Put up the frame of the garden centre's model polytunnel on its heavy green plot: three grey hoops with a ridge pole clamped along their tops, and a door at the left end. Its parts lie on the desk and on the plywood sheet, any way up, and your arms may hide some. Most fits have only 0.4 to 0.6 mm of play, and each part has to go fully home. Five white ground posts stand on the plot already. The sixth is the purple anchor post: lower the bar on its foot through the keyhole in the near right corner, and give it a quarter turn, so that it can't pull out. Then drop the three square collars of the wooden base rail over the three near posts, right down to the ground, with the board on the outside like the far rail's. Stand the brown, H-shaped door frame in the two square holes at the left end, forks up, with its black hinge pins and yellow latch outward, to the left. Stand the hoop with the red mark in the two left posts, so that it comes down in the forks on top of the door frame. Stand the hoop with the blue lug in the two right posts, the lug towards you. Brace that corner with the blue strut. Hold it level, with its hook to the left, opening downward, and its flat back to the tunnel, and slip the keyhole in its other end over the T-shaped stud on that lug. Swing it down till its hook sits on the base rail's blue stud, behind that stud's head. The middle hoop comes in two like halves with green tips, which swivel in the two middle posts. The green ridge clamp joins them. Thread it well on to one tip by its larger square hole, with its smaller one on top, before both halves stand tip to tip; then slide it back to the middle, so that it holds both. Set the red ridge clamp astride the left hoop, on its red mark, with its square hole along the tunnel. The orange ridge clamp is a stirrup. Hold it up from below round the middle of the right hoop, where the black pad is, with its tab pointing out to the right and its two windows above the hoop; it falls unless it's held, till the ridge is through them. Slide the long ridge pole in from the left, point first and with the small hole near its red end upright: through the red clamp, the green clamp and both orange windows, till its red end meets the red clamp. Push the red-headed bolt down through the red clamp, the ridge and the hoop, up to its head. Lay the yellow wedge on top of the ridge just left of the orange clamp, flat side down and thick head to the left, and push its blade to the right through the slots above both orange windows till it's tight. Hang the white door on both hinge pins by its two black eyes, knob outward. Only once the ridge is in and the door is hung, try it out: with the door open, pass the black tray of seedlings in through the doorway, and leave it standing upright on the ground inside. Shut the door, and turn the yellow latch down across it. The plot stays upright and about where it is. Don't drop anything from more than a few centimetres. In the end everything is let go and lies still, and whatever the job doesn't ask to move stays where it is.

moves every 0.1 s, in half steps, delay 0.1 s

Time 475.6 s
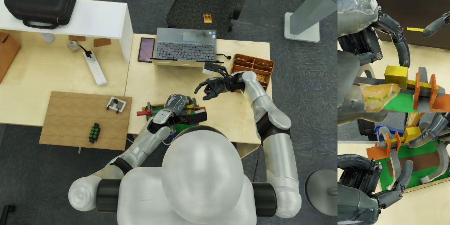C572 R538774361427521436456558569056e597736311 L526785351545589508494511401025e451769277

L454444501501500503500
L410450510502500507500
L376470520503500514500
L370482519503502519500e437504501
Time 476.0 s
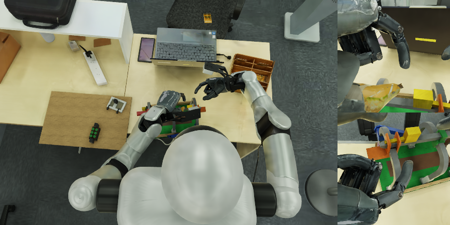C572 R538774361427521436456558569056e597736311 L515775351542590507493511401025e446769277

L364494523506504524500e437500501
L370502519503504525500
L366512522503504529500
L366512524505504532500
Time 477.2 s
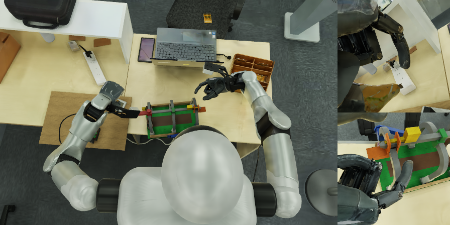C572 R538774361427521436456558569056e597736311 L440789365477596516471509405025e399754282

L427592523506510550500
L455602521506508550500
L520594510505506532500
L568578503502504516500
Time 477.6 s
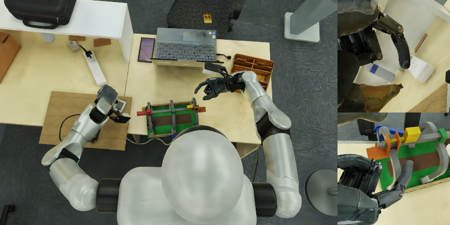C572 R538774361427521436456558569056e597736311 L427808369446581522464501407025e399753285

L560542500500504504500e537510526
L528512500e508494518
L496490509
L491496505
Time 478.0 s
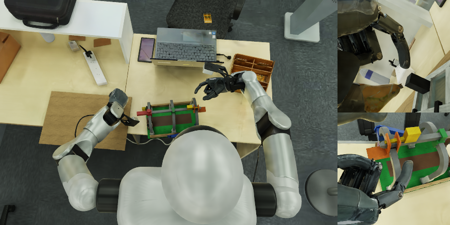C572 R538774361427521436456558569056e597736311 L436816369443579524461500408025e406755288

L496500500
hold
hold
hold
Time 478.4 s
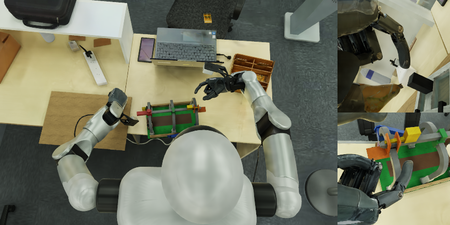C572 R538774361427521436456558569056e597736311 L435815369443579524462500408025e406755288

hold
L496506509
L494512515
L498512516
L501510513e506486524
L503506510e499484523
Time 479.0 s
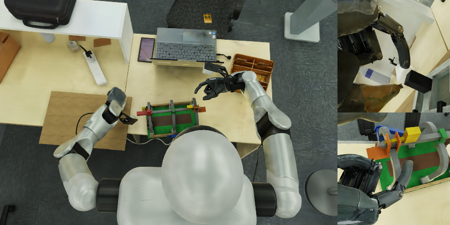C572 R538774361427521436456558569056e597736311 L434818371443579523462500408025e407755290

L495498513
L493502512
L495508507
L500508506500498500500
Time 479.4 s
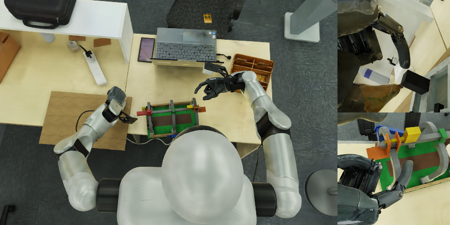C572 R538774361427521436456558569056e597736311 L433819373443578524462500407025e407753293

L500506506
L502502505e500492511
Le498490510
L499496504
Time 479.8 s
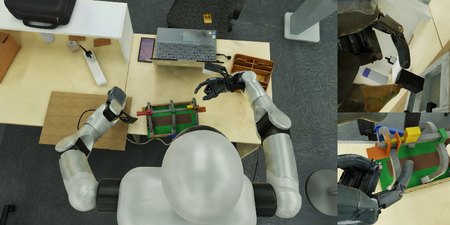C572 R538774361427521436456558569056e597736311 L433820373443579523463500407025e408752294

L497498503
hold
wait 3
L497504501
L495508502
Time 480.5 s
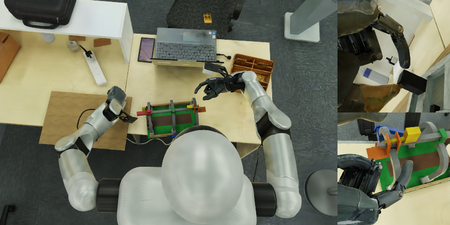C572 R538774361427521436456558569056e597736311 L432820374442578523463500407025e408752294

L495508502
L499508502
L502506501
L502502501
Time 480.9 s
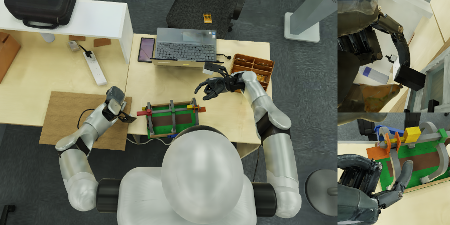C572 R538774361427521436456558569056e597736311 L431822374442578523463500407025e408752295

hold
hold
hold
L503502499500502500489
L503500499500502500489
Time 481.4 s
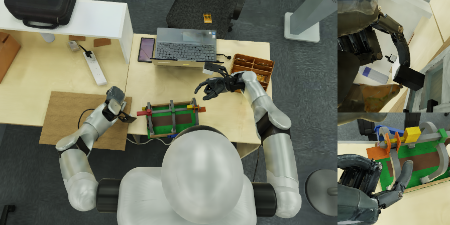C572 R538774361427521436456558569057e597736311 L431822374442578523463500407025e409752295

L501500498500500500495
hold
hold
hold
L500500500500500500483
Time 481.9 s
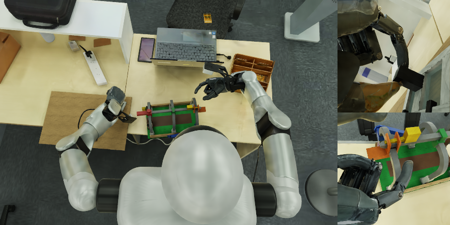C572 R538774361427521436456558569057e597736311 L432822374443578524462500407019e409752295

L500500500500500500483
L500500500500500500488
L500500500500500500488
L500500500500500500488
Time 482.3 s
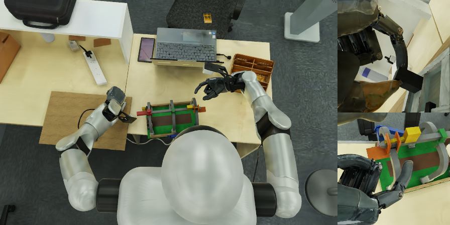C572 R538774361427521436456558569057e599736310 L432822374443578524462500407015e408752294

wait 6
R510480474499504502500 L494476500
R522460449499508504500 L489450500501498498490
R525460422498512506500e632520434 L444432499501494486490
R514470415497516507500 L402428498501490477490
R493486413494520509500 L398438485501482466490
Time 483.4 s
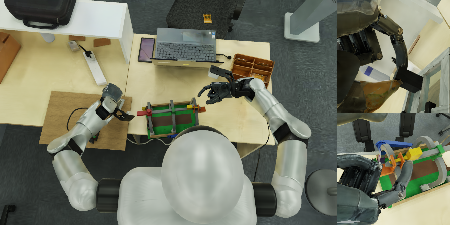C572 R541767351421519442460557572057e616739302 L427812374449583522464503407015e401748292

R480496415494524510500 L427446473503478454490
R465506415495526513500 L463462464501478449490
R459514419495528513500 L477472461501478449490
R453522423493526512500 L498480461502478447490
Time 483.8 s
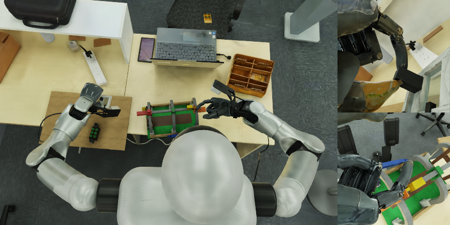C572 R536766336410511458471556577057e627746289 L415801370477596519483515403015e388743282

R449526428493526512500 L508488458499478448490
R442534434495526513500 L524494456499478448490
R436536438494524515500 L534498458499478448490
R433540446492524514500 L546506454500480446490
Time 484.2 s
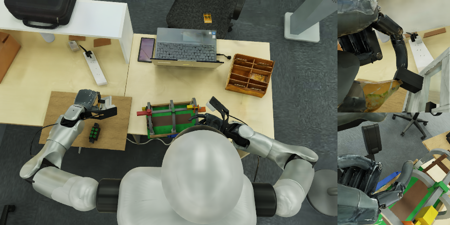C572 R526772324402502478483556581057e624756280 L419796363513597519505519402015e385745272

R433542452493524512500 L557510454500480446490
R432546460494522510500e418574424 L575518452501478444490
R432552466494522510500e409570414 L586520452501478444490
R431556473491522512500 L605530451498480445490
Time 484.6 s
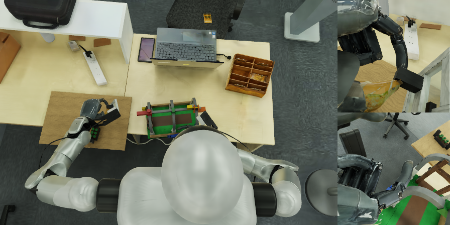C572 R513780316400494495492557582057e611769269 L431797355545585526527515405015e389752262

R433556480494520510500 L615534453500480446490
R436556494495516507500e405528445 L625542461500484457490
R435558502496512505500e403520451 L627550467499490470490
R439560512495512507500 L601550478500494478490e604552481
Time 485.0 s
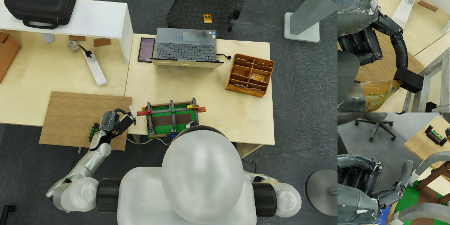C572 R500792314401488508500559580057e593776258 L452804347565568533542504409015e404764255

R441560519496510505500 L574552486500494485490e597540484
R465534512497504503500 L540534492499496491490
R488506504 L520508497
L506498500
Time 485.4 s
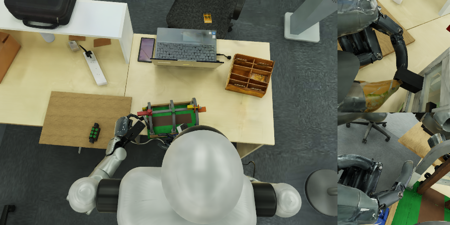C572 R491801316402486513502561579057e580777257 L464812345570562536545501411015e418770253

L504498500
L504500500
hold
hold
hold
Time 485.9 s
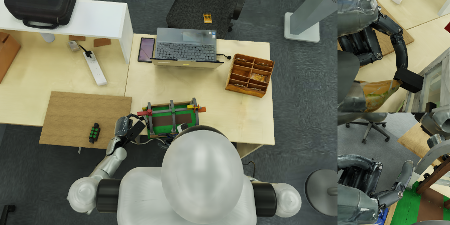C572 R491801316402486513502561579057e580777257 L464812345570562536545501411015e418770253

hold
L499502502499502497490
L496504505
L493506508499504497490
L490508509
L489504506e507502498
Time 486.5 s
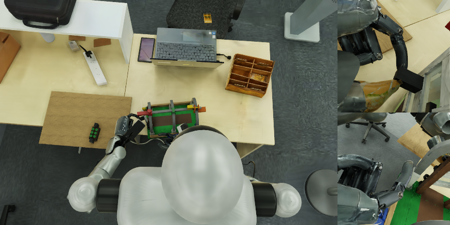C572 R491801316402485513502561579057e580777257 L465813345572560534542499409015e418771254

L491500505e509502495
hold
hold
L496500500
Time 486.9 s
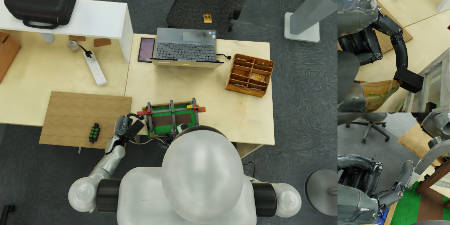C572 R491801316402485513502561579057e580777257 L464814346572561533542499409015e419771254

L496500500
L496500500
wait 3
L500498500498500499490
L502494501496498500490
L502496501
hold
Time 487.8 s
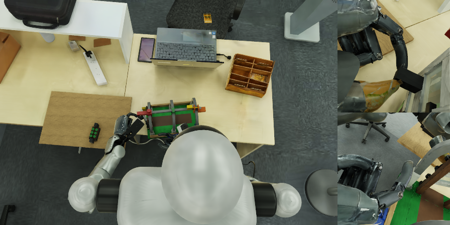C572 R491801316402485513502561579057e580777257 L464813346572561533544498410015e419771253

hold
hold
L503504499501502503490
L502504501501504503490
hold
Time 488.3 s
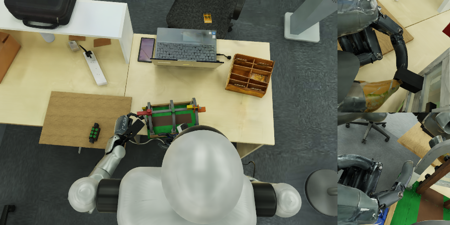C572 R491801316402485513502561579057e580777257 L464813346571562533543498410015e419771253

hold
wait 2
L502500501
L501500503502500501490
hold
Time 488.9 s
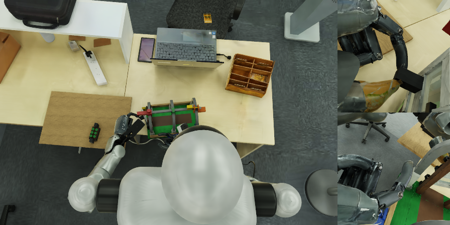C572 R491801316402485513502561579057e580777257 L464813346571562532542499409015e419771254

hold
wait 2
L502504501
L502506501
L500508500
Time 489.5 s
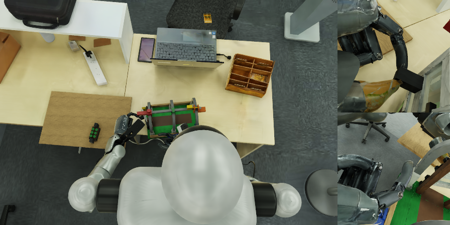C572 R491801316402485513502561579057e580777257 L464814346571562533542499409015e419771254

L500508500
L500510500
L500510500
L500510500
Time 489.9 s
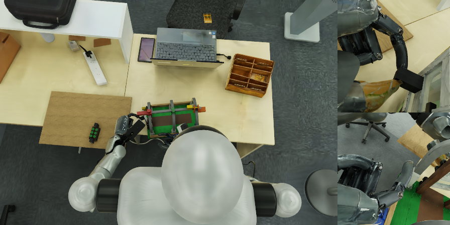C572 R491801316402485513502561579057e580777257 L464815346571562533542500409015e420771255

L499512502e518504498
L499512502e519504497
L498510499
L500500500
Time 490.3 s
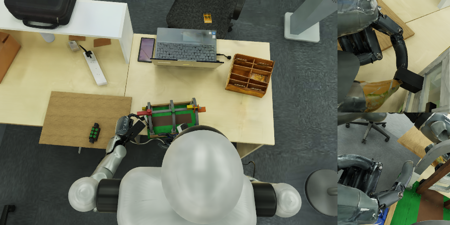C572 R491801316402485513502561579057e580777257 L464818346571562533542500409015e423772255

L500500500
hold
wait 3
L498504499
L497508501
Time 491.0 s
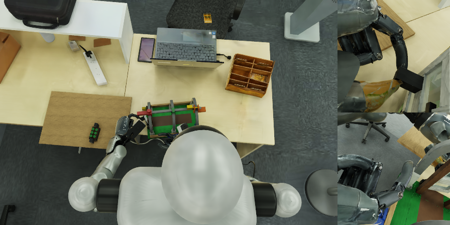C572 R491801316402485513502561579057e580777257 L464818346571562533542500409015e423772255

L497506501
L500500500
hold
hold
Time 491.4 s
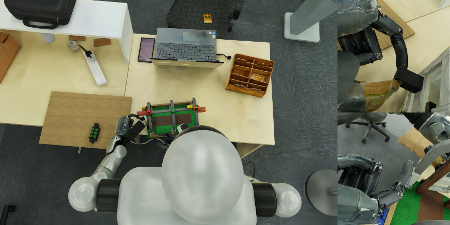C572 R491801316402485513502561579057e580777257 L464818346571562533542500409015e423772255

hold
hold
L497502497502492501490
L496500494502484501490
L495502491499480497490
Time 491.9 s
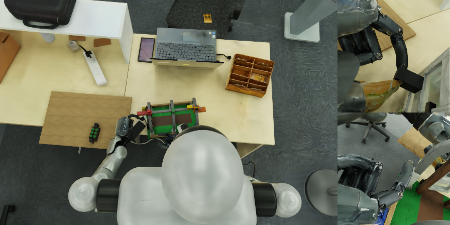C572 R491801316402485513502561579057e580777257 L464818346570562536545501411015e424772254

L495502491499480497490
L495502491500480500490
L497502490500480500490e549504470
L497502490498480499490e557504469
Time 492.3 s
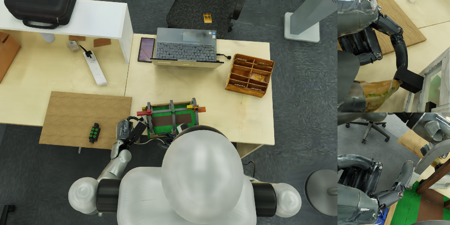C572 R491801316402485513502561579057e580777257 L463818344565562545556501417015e429773250

L497502490499478497490
L497502490499480497490
L497502490499480497490
L498500488498480499490e555496481
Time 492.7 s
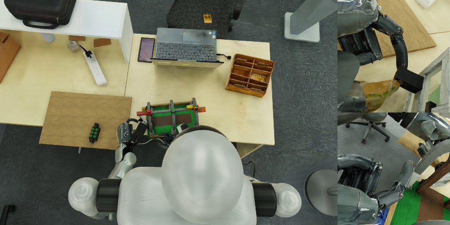C572 R491801316402485513502561579057e580777257 L462818343558562553568500426015e437773245

L500500489500480500490e561496481
Re498500499 L501502492499486497490e529498492
L500502494499488497490
Re498500499 L500502496500492500490e505500498
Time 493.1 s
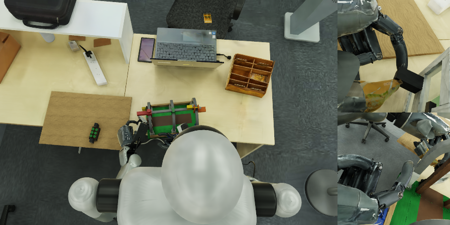C572 R491801316402485513502561579057e580777257 L462818341551562560576500435015e445773242

Re498500499 Le496500500
L500500496500492500490
L499500497500492500490
hold
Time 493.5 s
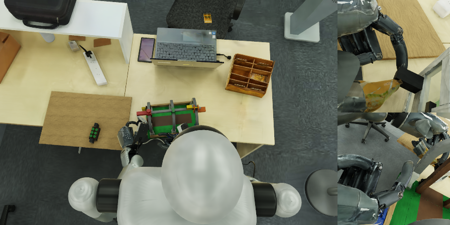C572 R491801316402485513502561579057e580777257 L462818340548561562579501439015e445773242

hold
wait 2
L500502500500500500507
hold
hold
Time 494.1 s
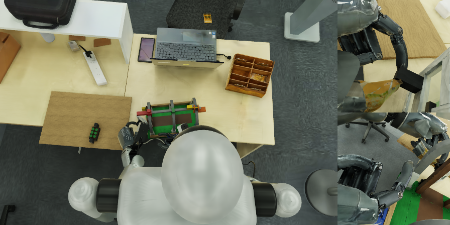C572 R491801316402485513502561579057e580777257 L462818340548561563580500440015e446772242

hold
hold
L500500500500500500514
hold
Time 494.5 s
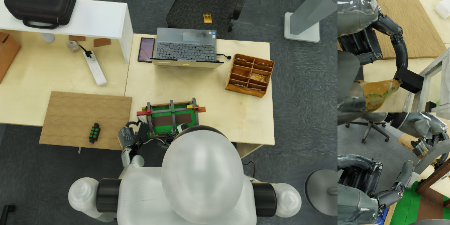C572 R491801316402485513502561579057e580777257 L462818340548561563580500439015e446772242

L500500500500500500494
L500500500500500500490
L500500500500500500495
hold
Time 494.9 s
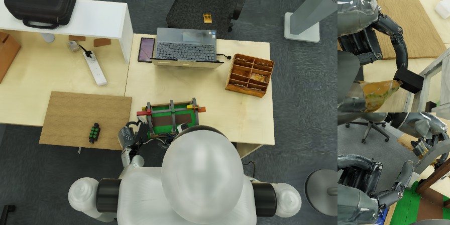C572 R491801316402485513502561579057e580777257 L462818340547561563580500440016e446772242

hold
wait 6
L500500500500500500520
L500500500500500500520
L500500500500500500511
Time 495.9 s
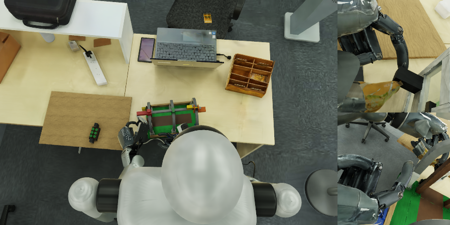C572 R491801316402485513502561579057e580777257 L462818340547561563580500440022e446772242

hold
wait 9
L491486486
L482474474
L475474464493500491500
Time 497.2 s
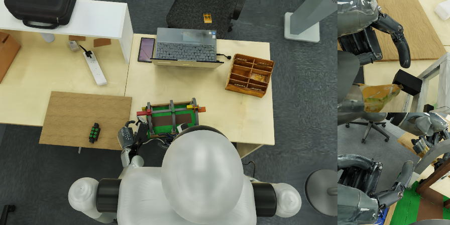C572 R491801316402485513502561579057e580777257 L461816339548561563580500440027e445772240

L475476464488498482500
L484488476480496468500
L494500489472494457500
L498502499472494452500e505498493
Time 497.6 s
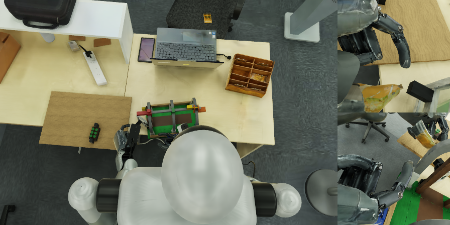C572 R491801316402485513502561579057e580777257 L458813334558558557579478443027e442770232

L500500500472494452500e502500501
L502500501471492450500
L501500503472492450500
L499500504473492453500
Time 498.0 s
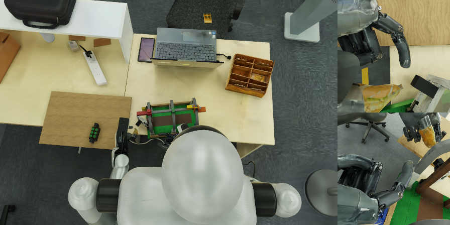C572 R491801316402485513502561579057e580777257 L458814334574546549566440456027e441770233

L500498504472494450500e476506518
L500498504472494450500e454506523
L496500505473494455500
L494502504473494455500
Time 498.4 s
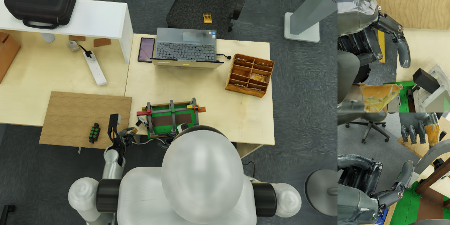C572 R491801316402485513502561579057e580777257 L459814334585524547538411475027e435771236

L481506503473498459500
L487504506472496457500
L491504505473494455500
L490502504484496476500
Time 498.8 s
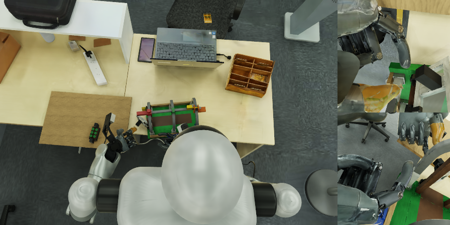C572 R491801316402485513502561579057e580777257 L459814334588502548505400496027e418770244

L492502503e480494512
hold
hold
hold
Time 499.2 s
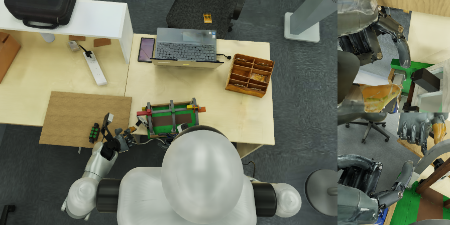C572 R491801316402485513502561579057e580777257 L458815334588499548498400501027e414769247

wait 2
L500510511502502501495
L501518520502502501495
L502518522
L506510517e480494533
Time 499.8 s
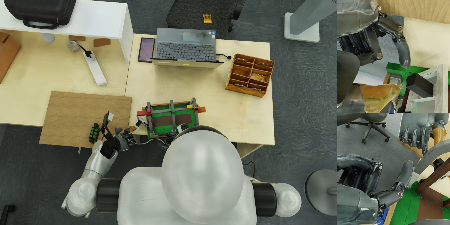C572 R491801316402485513502561579057e580777257 L458817337588500548499400501027e414769249

L510504513e475490531
L502502512
L507500509
L509500506
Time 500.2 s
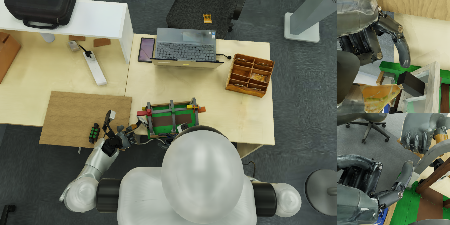C572 R491801316402485513502561579057e580777257 L460818339588499547499400500027e412768254

L510500506e492496514
L510500506e492496516
L506498507
L503500503
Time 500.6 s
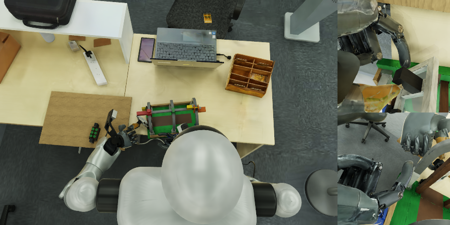C572 R491801316402485513502561579057e580777257 L462818340588499547499400500027e411768256

hold
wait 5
L500500500501502498494
L500500500501502498494
hold
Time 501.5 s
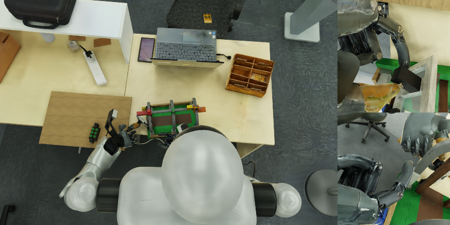C572 R491801316402485513502561579057e580777257 L462818340588499547498400500022e412768256

hold
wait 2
L500500500500500500494
L500500500500500500494
hold
